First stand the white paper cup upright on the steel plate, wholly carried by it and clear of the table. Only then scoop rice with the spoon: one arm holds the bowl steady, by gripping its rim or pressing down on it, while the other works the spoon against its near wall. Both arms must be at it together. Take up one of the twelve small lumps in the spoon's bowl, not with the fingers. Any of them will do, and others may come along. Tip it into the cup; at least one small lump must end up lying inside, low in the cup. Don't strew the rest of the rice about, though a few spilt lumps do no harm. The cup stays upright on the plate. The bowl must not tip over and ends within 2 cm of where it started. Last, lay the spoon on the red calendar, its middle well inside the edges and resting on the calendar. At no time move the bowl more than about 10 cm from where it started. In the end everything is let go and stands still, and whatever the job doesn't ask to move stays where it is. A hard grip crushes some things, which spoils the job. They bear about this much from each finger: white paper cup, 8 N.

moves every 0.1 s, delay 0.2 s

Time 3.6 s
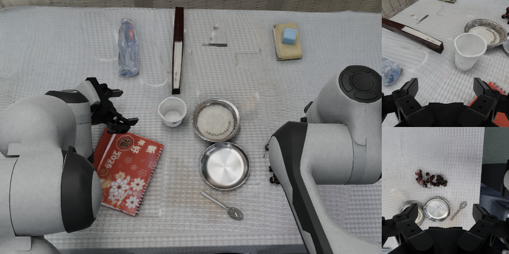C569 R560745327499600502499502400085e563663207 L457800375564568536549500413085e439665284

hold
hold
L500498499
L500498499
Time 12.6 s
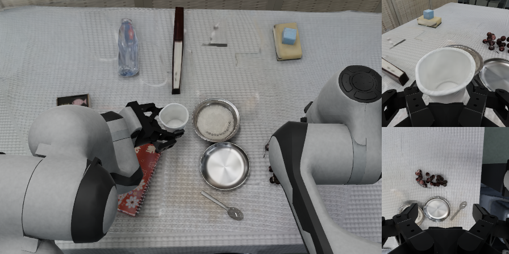C569 R560745327499600502499502400085e563663207 L489801363574552542550499413063e445665283

L521498467
L526499466
L530500467
L525500474
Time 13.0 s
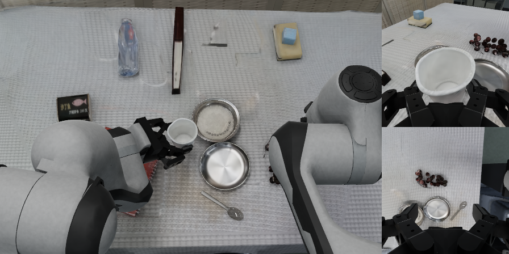C569 R560745327499600502499502400085e563663207 L495800353574553542550499413063e446662277

L530502475
L533503478
L527503483
L528505485
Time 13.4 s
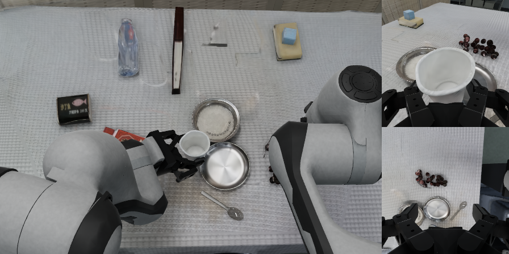C569 R560745327499600502499502400085e563663207 L503801345574553542550499413063e449661274

L526507489
L525509492
L519509494
L518511497
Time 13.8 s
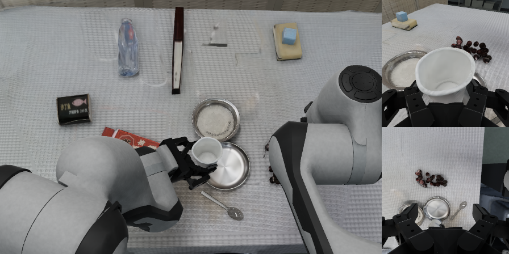C569 R560745327499600502499502400085e563663207 L511801341574552542550499413063e451661273

L517513500
L517514501
L518515502
L518516502
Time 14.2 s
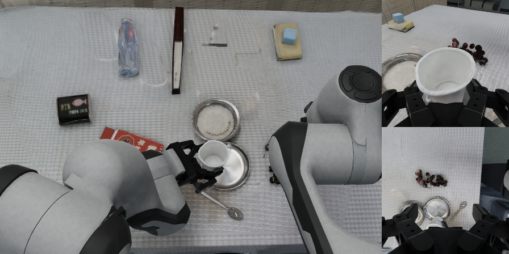C569 R560745327499600502499502400085e563663207 L515801339574552542550500413063e453662273

L515515503
L515515503
L515515503
L515515503
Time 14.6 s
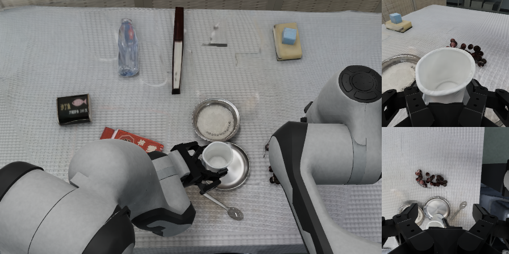C569 R560745327499600502499502400085e563663207 L517802338574552542550500413063e454662274

L514514503
L512513503
L510512504
L508512504
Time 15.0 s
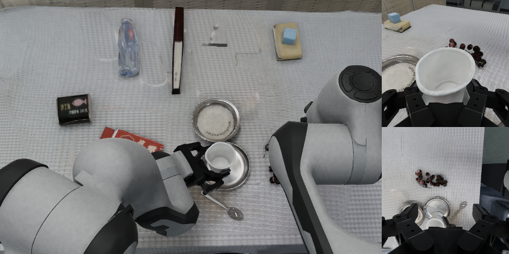C569 R560745327499600502499502400085e563663207 L519802338574552542550500413063e455663275

L508512504
L508511503
L506509502
L503505501
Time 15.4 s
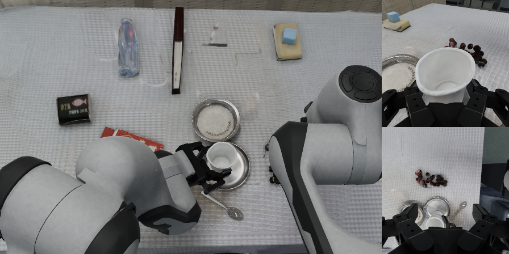C569 R560745327499600502499502400085e563663207 L520804339574552542549500413063e456664276

hold
L499498500
L498496500
L498495500
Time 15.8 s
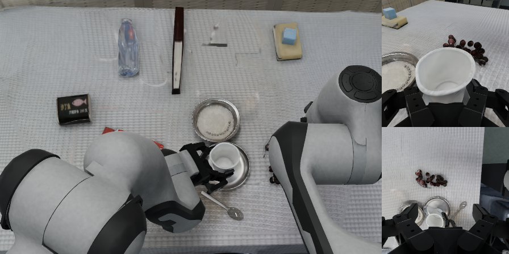C569 R560745327499600502499502400085e563663207 L522807339574553541549500413063e457665279

L498495500
L498495500
L498495500
L498496500
L498496500
L498496500
L498496499
L498497499
L498499498
L498500497
